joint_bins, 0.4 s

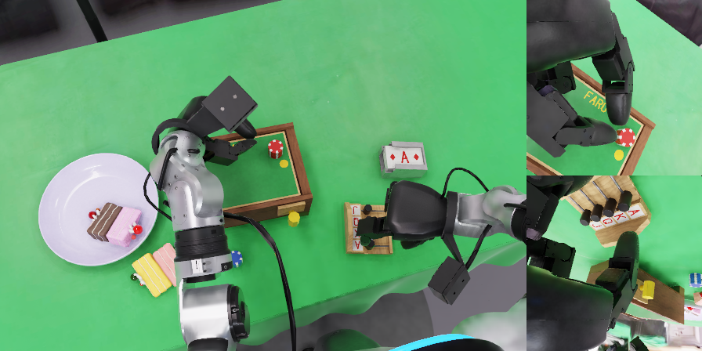R joints -38 -76 85 14 -41 -33 -50, 194 -192 50, 8 18 -98, 36 91 19, 54, tips 12 46 133, 11 112 128, -32 41 64. L joints -51 -8 10 30 58 29 -43, 379 -29 167, -28 -70 -66, -96 24 15, 6, tips 7 -79 119, 7 -92 127, -39 -44 57. Camera 72 59 771, 38 -13 -92, -34 -94 0

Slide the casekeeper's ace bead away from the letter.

127 128 128 128 128 127 129 165 128 128 128 128 128 128 128 128 128 128 128 128 128 128 128 128 8 128 128 128 128 128 128 128 128 128
